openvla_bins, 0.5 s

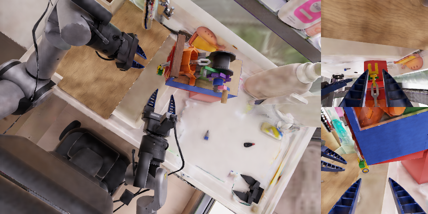R 12 -42 665, 20 -91 36, 88 32 34, 57. L -63 -167 661, 54 17 83, 23 -97 5, 28. Camera 743, 15 -8 -98

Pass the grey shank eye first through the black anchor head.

163 168 133 130 100 170 145 104 117 128 142 143 141 68
